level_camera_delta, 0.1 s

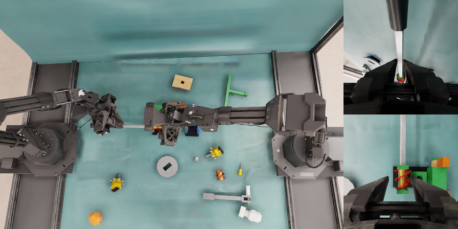R -60 983 237, -50 87 3, 3 -1 100, 44. L -209 979 248, 50 82 -27, 4 29 96, 11. Camera 1039, -1 96 28, 100 1 0

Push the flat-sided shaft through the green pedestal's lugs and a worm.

R504497502500501500501 L501499500501500500489
